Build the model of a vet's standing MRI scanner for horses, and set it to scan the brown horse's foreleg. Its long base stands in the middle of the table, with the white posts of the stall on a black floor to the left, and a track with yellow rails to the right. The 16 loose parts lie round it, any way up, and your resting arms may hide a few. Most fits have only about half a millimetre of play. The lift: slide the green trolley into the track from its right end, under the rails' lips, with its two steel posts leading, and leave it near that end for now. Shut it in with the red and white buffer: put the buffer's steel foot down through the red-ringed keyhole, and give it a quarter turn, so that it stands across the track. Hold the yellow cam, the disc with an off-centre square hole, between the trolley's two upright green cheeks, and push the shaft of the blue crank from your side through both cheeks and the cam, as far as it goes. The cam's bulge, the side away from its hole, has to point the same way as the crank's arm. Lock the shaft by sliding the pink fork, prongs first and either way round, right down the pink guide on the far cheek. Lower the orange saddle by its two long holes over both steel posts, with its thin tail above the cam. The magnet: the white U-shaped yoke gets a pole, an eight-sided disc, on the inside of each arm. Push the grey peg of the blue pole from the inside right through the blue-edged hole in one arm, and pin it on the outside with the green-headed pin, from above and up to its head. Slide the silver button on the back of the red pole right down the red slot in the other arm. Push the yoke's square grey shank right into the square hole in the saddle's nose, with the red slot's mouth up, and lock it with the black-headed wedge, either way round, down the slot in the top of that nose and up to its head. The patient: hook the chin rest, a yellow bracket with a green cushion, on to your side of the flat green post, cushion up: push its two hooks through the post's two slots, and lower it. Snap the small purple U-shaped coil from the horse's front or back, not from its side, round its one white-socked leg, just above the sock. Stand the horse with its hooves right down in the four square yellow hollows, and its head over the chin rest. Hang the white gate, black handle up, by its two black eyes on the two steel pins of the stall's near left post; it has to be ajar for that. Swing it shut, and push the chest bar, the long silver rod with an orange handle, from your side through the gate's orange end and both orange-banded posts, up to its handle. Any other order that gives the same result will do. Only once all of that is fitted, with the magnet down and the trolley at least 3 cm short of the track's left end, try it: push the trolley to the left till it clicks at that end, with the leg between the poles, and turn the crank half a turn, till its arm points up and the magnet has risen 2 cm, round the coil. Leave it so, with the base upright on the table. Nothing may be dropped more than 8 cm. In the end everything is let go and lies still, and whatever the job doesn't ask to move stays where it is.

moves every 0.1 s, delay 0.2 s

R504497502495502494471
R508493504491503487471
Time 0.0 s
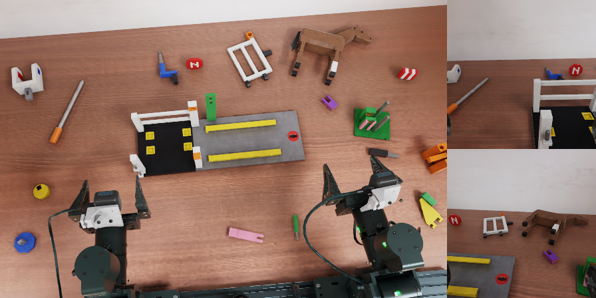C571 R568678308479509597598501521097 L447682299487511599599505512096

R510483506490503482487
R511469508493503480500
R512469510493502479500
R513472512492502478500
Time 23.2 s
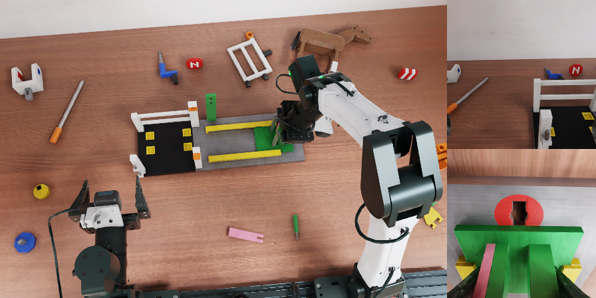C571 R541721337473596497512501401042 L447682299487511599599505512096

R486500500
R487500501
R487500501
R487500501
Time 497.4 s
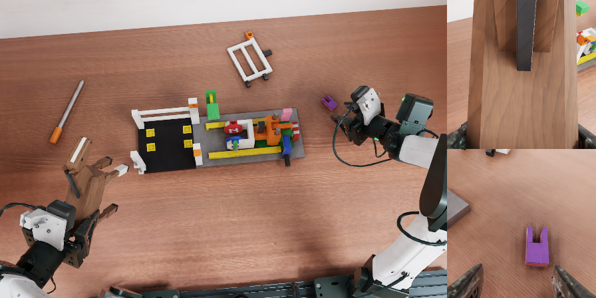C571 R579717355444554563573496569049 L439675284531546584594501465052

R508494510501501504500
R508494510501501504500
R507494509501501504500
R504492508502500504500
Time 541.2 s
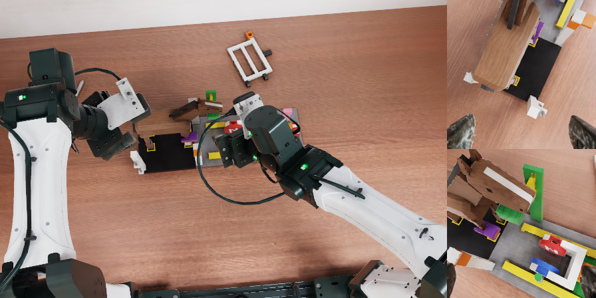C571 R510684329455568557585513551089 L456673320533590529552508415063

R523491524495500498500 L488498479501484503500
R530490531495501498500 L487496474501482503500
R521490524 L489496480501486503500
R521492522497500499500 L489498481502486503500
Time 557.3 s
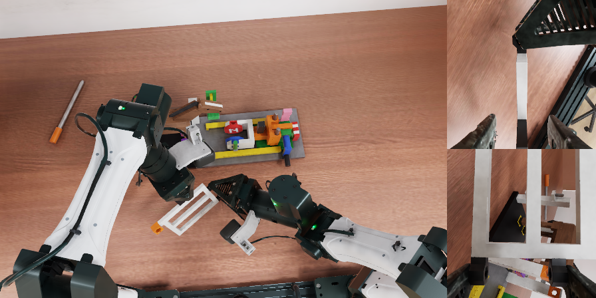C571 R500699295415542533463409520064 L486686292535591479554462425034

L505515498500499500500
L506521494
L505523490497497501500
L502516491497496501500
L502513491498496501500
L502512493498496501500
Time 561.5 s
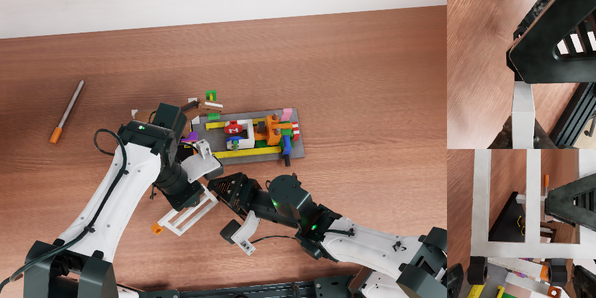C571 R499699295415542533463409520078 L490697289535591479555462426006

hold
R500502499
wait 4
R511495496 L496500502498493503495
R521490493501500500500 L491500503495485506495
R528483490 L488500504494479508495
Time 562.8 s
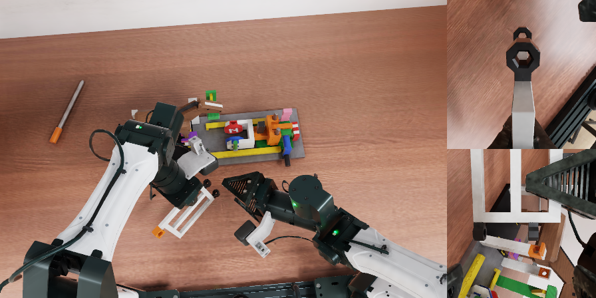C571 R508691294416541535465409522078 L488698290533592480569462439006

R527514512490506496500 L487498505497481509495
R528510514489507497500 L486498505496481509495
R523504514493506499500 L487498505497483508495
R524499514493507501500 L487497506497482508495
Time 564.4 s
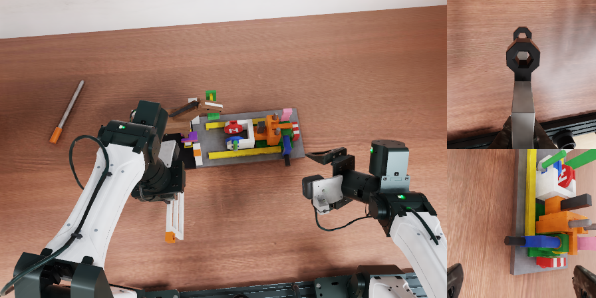C571 R552700308440568543491441580078 L477698292522596485597479510006

R525486495491514513500 L482496510498473511495
R523484495493514513500 L482496511498473511495
R521484494494514514500 L481497511498473511495
R520482493494514514500 L481498511498473511495
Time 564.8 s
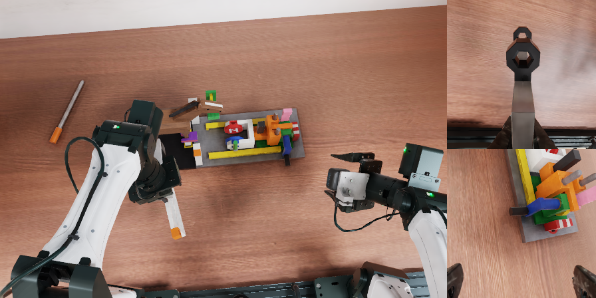C571 R563697307442568545513454588078 L474698293519597486593487535006

R519481493495515515500 L481499511498473511495
R518480494497515515500 L481500511498473511495
R517479494498515515500 L481501511497473511495
R516478494498516516500 L480501511497473511495
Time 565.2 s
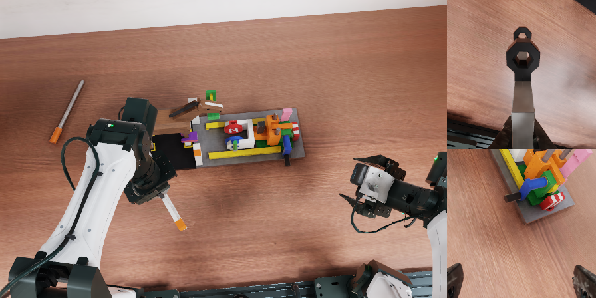C571 R572693304443565549537467587078 L470697294515598488582495557006

R515477495499516515500 L480501510497472511495
R515476495500516516500 L480501512498472511495
R515475495501517516500 L481501514499473511495
R514475495502517515500 L488498522503477511495
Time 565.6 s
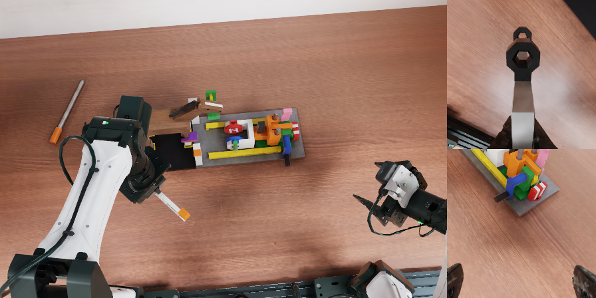C571 R579687301444561557558480579078 L466698296511599488564502577006

R513476496503515514500 L494496527505482511495
R509481499504511510500 L496496524505487509495
R508483500505509509500 L498497521505491507495
R506485499504509509500 L498498517504495506495
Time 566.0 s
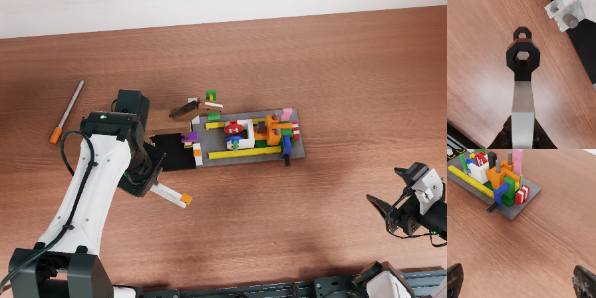C571 R585680298448554567576493564078 L464697301506600492545504589006

R507485500504508508500 L499497517504497506495
R506486500504507506500 L499498515503498506495
R505488501504506505500 L499498514503499505495
R502492501504503503500 L498502513503499505495
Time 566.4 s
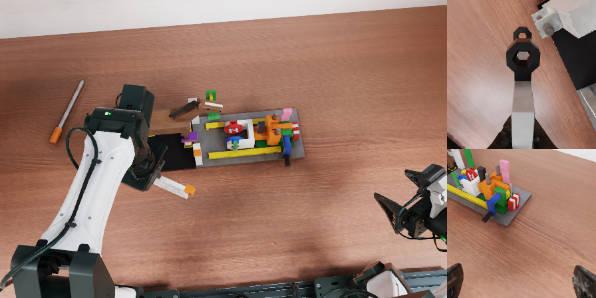C571 R587677297451550571582499557078 L465697303505600495541503591006

R501494502503501503500 L498505513502499505495
R500495502503501502500 L497507511502499505495
R501496502503500502500 L497507509501499505495
R500496502503500502500 L496506506500500505495
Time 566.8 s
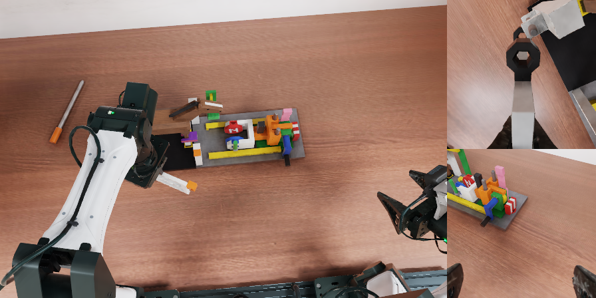C571 R588675296452548573584500555078 L466697305504600498540500591006

R500497502503500501500 L496506503499500505495
R501497502 L496506503499500505495
R501499501 L496506503499500504495
R501500501 L495506503498500504495
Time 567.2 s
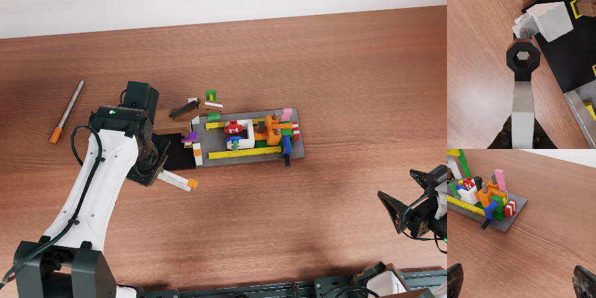C571 R588675297452547574584501554078 L466697306504600500540499592006

L496504502499500504495
L497502502
L499499502
L499499502
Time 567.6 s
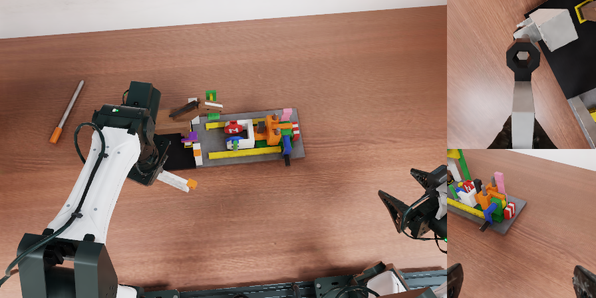C571 R588674297452545575584500554078 L465699307501600498540502592006

L500499502
hold
hold
hold
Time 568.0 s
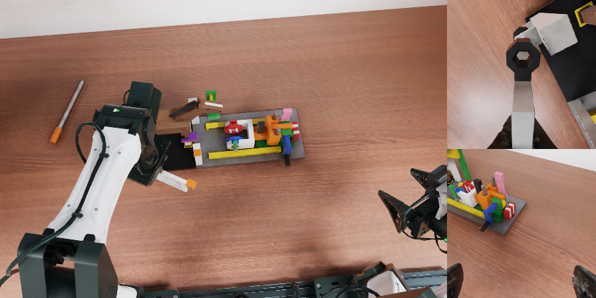C571 R588674297452545575584500554078 L464699307499600498540502592006

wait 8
L501501500
L502503500
L502504500
L501505499
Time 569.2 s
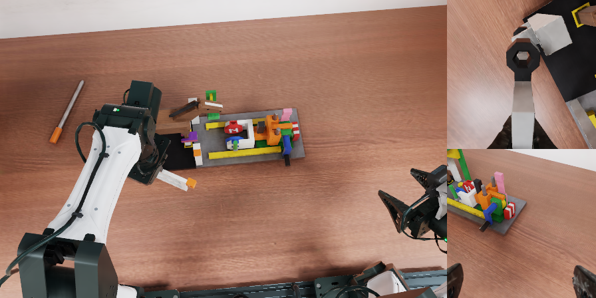C571 R588674297452545575584500554078 L465699307500600499540501592006

L500507497499499499495
L500508497
L500510496
L500512496
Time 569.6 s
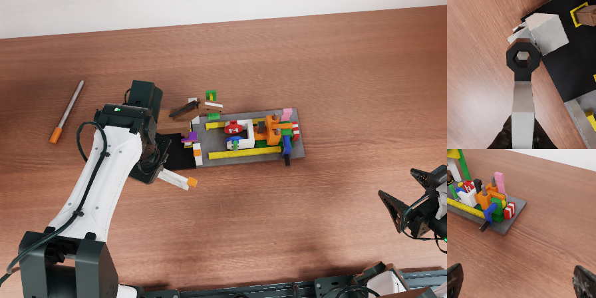C571 R588674297452545575584500554078 L465699308500600499539501592006

L499512496
L499512495
L499511495
L499510495
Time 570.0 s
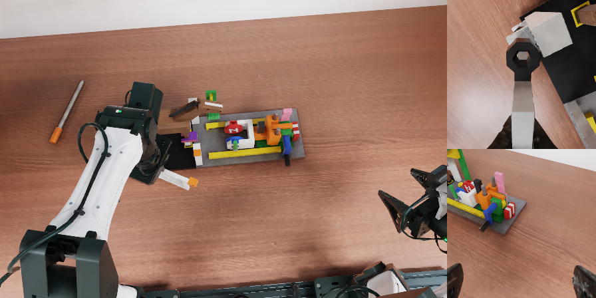C571 R588674297452545575584500554078 L465700308500600499539500592006

L498510495
L498510495
L498510495
L498510495
L499510495497501500495
L499510495497501500495
L499510495497501500495
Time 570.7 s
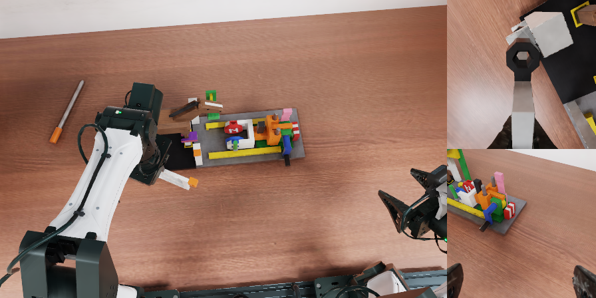C571 R588674297452546575584500554078 L465700308500600500539500592006

L498510495497501500495
L498510495497501500495
L499510495497501500495
L499510495497501500495
L496506495
L492503495498501499495
L492503496
L492503496499502498495
L494504497500502499495
L495504497501502500495
L497505497501502502495
L499505497500502503495
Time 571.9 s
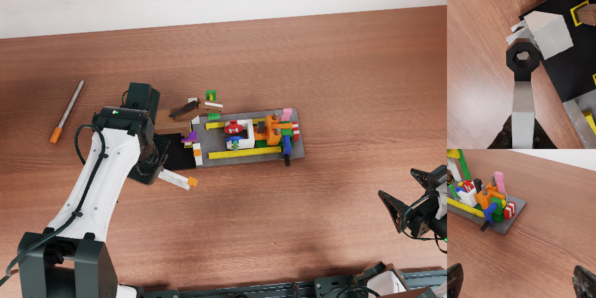C571 R588674297452546575584500554078 L465700308502600500539499592006

L501506497499502504495
L502506497499502505495
L501505495497501503495
L499504494496501502495
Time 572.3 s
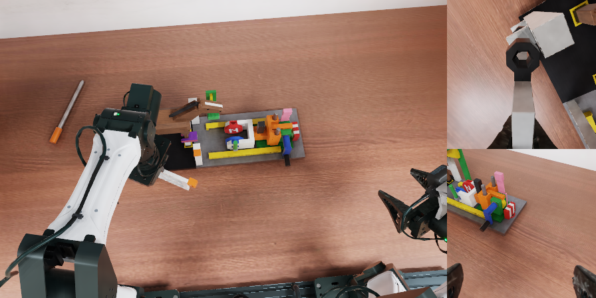C571 R588674297452546575584500554078 L465700308501600501540499592006

L496503494495500500495
L494503494495499499495
L493503495496500498495
L494502496497500497495
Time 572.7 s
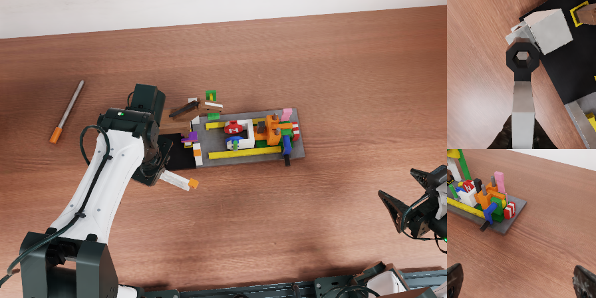C571 R588674297452546575584500554078 L465701308499600501540500592006

L495503497498500498495
L497504497499500500495
L497504497
L496504496
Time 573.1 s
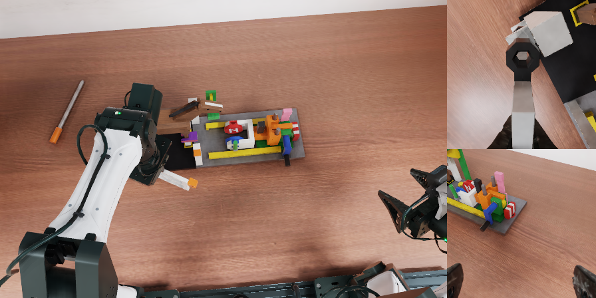C571 R588674297452546575584500554078 L465700308501600500540499592006

L496504496
L496504496
L496504496
L497504496
L497504496
L497504496
L497504496
L497504496
L497504496
L497504496
L497504496
L499499497
L501493498
L500490498
L499487499
L498489501
L497493502
L497496501
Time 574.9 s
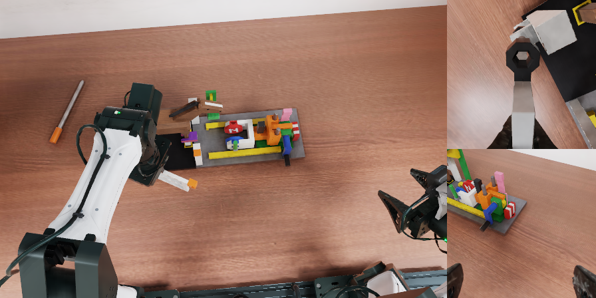C571 R588674297452546575584500554078 L465700307501600499540500592006

L497497500
L497497499
L497497499
L497497499
L498497499
L498497499
L499497499
L499497500
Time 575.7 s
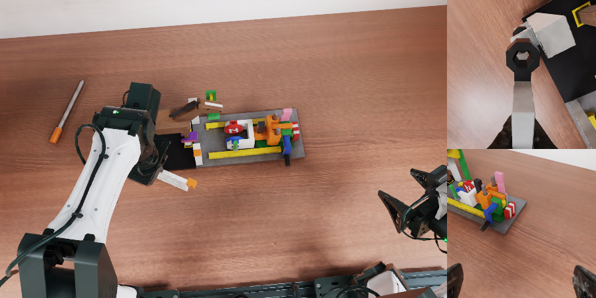C571 R588674297452546575584500554078 L465700307501600499540500592006

L500497501
L500497501
L500497501
L500497501
L500497501
L500498502
L500498501
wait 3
L501500501
L502502501500500499495
L502502501
L502503500
L502505499
L502506498
L502508497
L502511497498500499495
L501513496
L501515496
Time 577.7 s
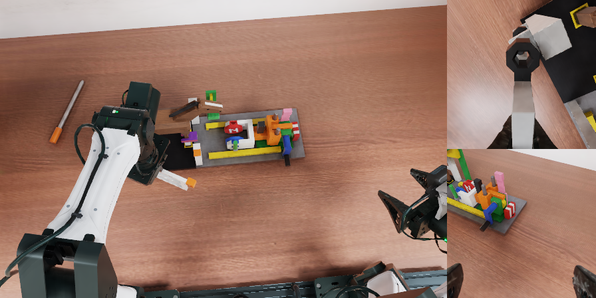C571 R588674297452546575584500554078 L464699308500600500540500592006

L501514496
L501513496
L501512496
L501512496
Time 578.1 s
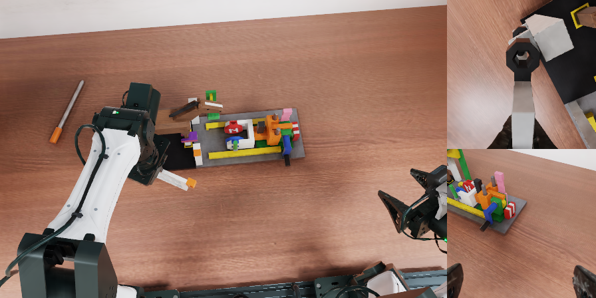C571 R588674297452546575584500554078 L464700308501600500540500592006

L501512496
L501512496
L501510496
L501509496
L501506497
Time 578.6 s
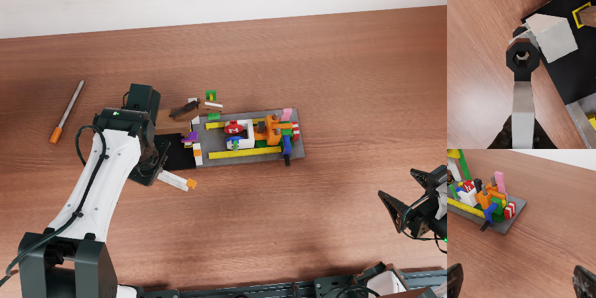C571 R588674297452546575584500554078 L465701307501600500540500592006

L501503497
L501502498
L501501498
L501501498
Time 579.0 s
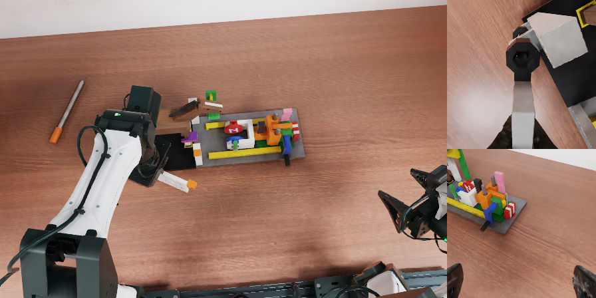C571 R588674297452546575584500554078 L465703307501600499540500592006

L500500498
hold
L501503500
L502506501501501500495
L502507500
L502507500
L502507500
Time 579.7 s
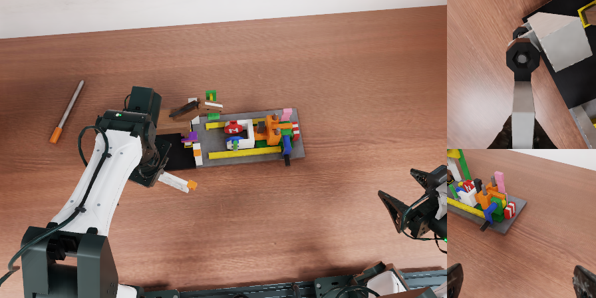C571 R588674297452546575584500554078 L465704307501600499540501592006

L501505500
L501503499
L502503499
L502503499
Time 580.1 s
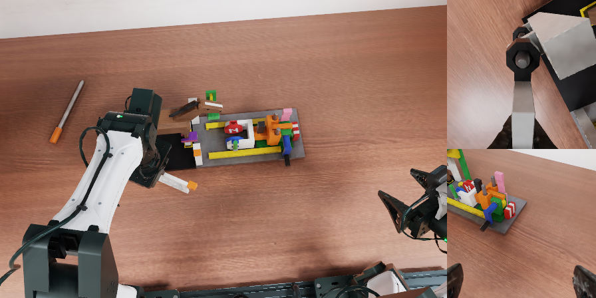C571 R588674297452546575584500554078 L465705307501600499540500592006

L502503500
L501503500
L501503499
L501503499
L501503499
L501503499
L501503499
L500503500
L500503499
L502502502501494501495
L503502505501487501495
L503502507500481501495
L503502508500478501495
L503502509499477501495
L502502508499476500495
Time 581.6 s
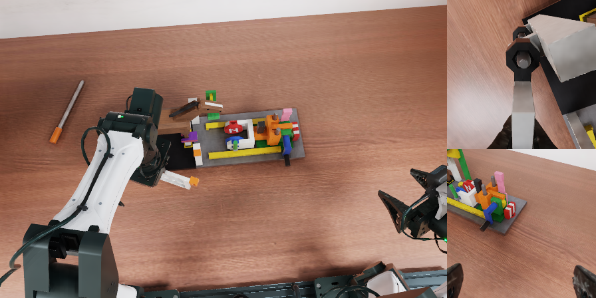C571 R588674297452546575584500554078 L465705308501600500530499595006

L500502509499475500495
L498502509499475500495
L498502507498480501495
L499502507498481501495
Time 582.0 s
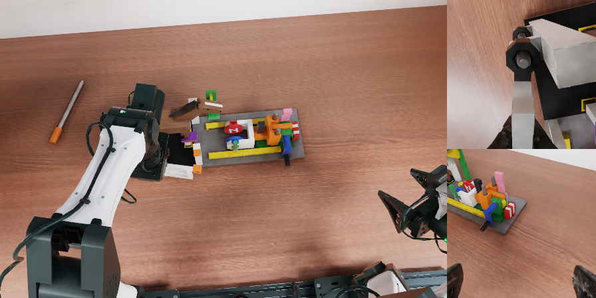C571 R588674297452546575584500554078 L466705311501600501510499600006

L499502507499481500495
L499502506499486500495
L499502503499490501495
L499502502498493501495
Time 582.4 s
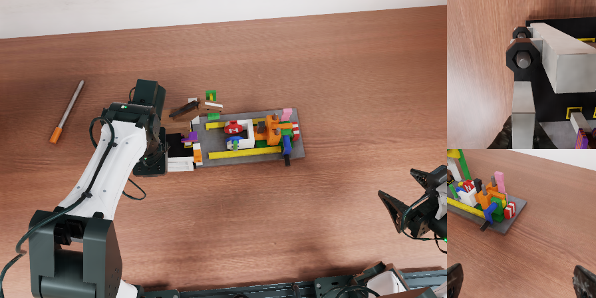C571 R588674297452546575584500554078 L466705313501600501494499600006

L499502501498495500495
L499502501499496500495
L499502501499496500495
L499502500498496501495
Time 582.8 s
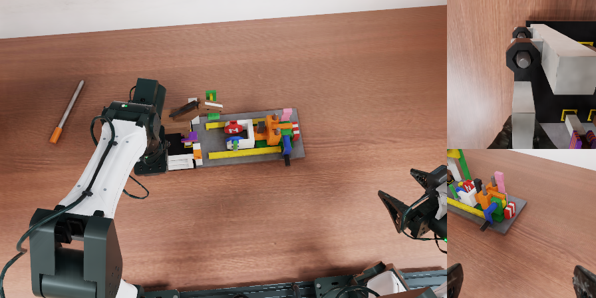C571 R588674297452546575584500554078 L466705313501600501489499599006

L499502501498497500495
L499502502
L499502502
L499502501
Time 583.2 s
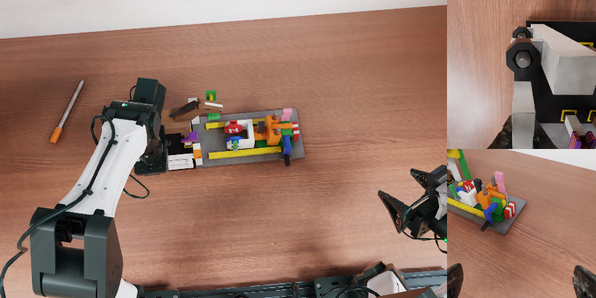C571 R588674297452546575584500554078 L466705313500600501489499599006

L499502501
L499502501
L499502501500497500514
L499502501499497500512
L499501500499498500508
L500496502
L500493503
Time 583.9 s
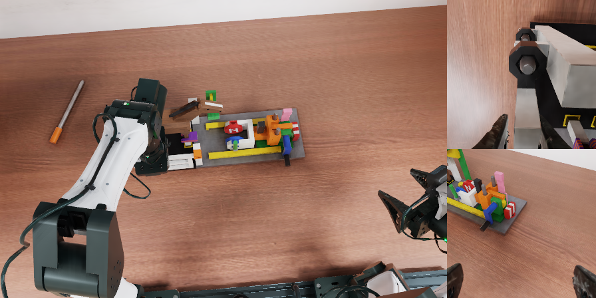C571 R588674297452546575584500554078 L466707313500600498487502599018

L500493503
L500493502
L500494503
L500494503
L500494502
L500496502
L500498502
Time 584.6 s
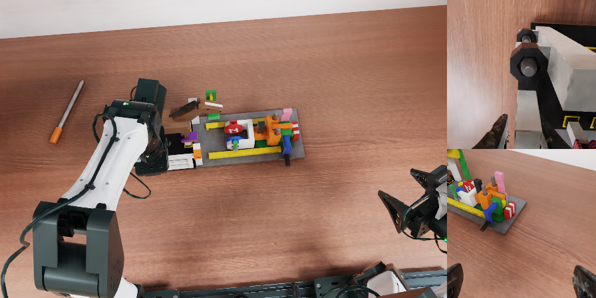C571 R588674297452546575584500554078 L465707313500600498486502599018

hold
hold
L500495501500500500508
L499491500499500500508
L500480501
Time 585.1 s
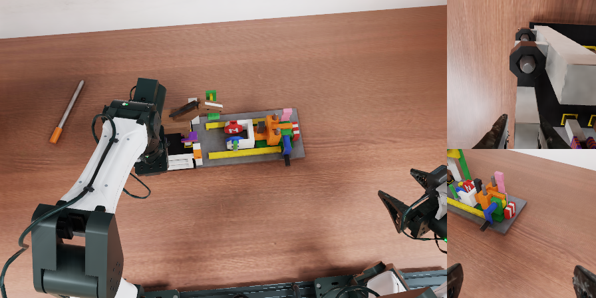C571 R588674297452546575584500554078 L465706313501600499486501599019

L501471501
L499468502502503499500
L495469502502505498500
L486479500502512497516
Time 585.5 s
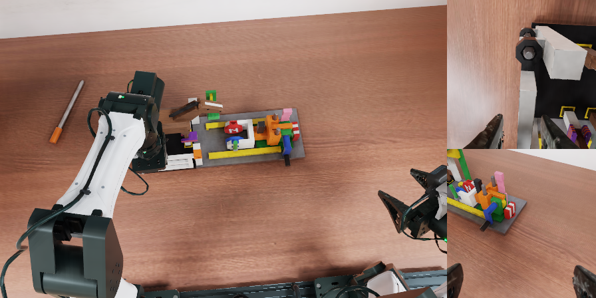C571 R588674297452546575584500554078 L465699313500600497486503599024

L480489499502519496516
L477494495502525495508
L478496492502529495500
L479497489502531495500
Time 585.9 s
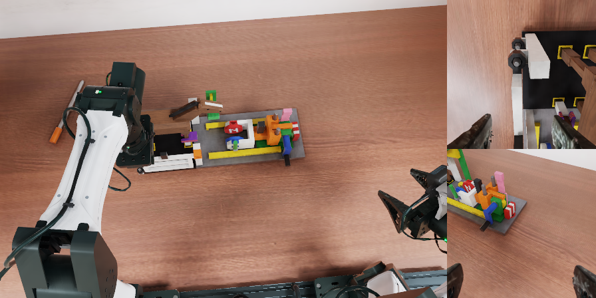C571 R588674297452546575584500554078 L459692313503600501495499600040

L480500487502531495500
L481503485502531495500
L482503484502532495500
L484502485503532496500
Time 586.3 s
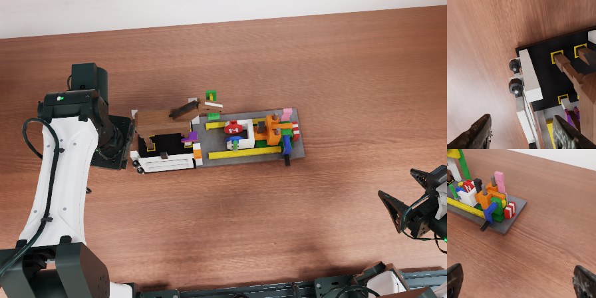C571 R588674297452546575584500554078 L450689312508600506519493598041

L484502485504532496500
L485503486506532497500
L485503487507531498500
L486503490507531499500
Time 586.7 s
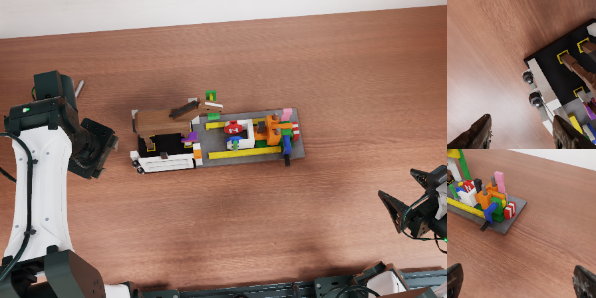C571 R588674297452546575584500554078 L442687309512599509544486589041

L485504493507531499500
L484505495507531500500
L484505497508531501500
L483506501508530502500
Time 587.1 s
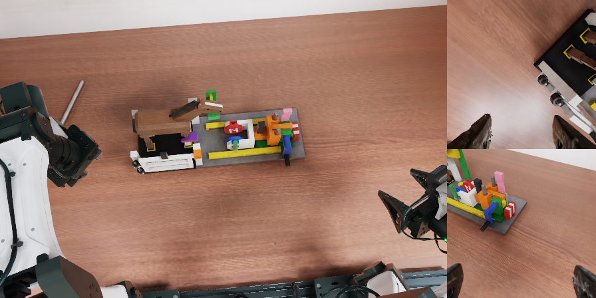C571 R588674297452546575584500554078 L435686306515598514566480573041

L481507505509530503500
L478509510508530504500
L476511514508530505500
L473513521507530506500
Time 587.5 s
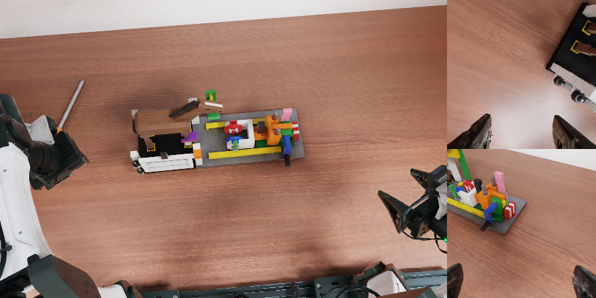C571 R588674297452546575584500554078 L427686306516597519583477551041

L470514524507529507500
L470518528505527507500
L471522529504525507500
L477521527503521506500
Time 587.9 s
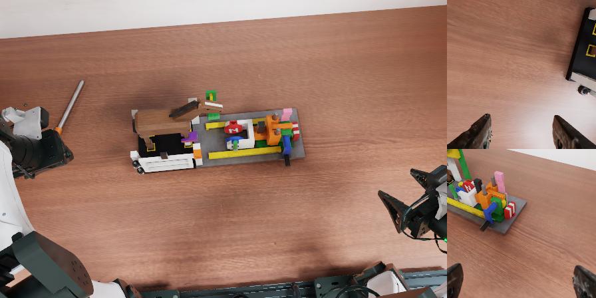C571 R588674297452546575584500554078 L417688311514597522595481526041

L477524526502519506500
L476526527501518507500
L473530528500518508500
L474533526499518507500
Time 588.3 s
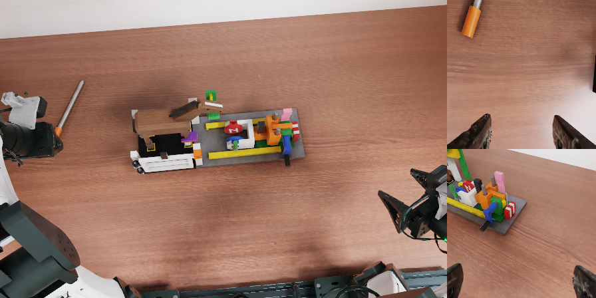C571 R588674297452546575584500554078 L409693320511596524599487505041

L476532524499517507500
L480530520499515506500
L483527517499512505500
L488522512499509504500
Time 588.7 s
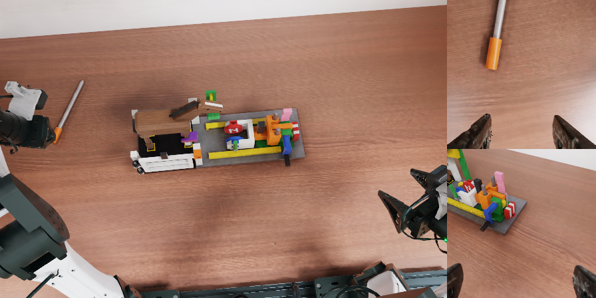C571 R588674297452546575584500554078 L401701328508597524599495489041

L490520510499507503500
L491519509498506502500
L492520509498506502500
L493521507498505501500
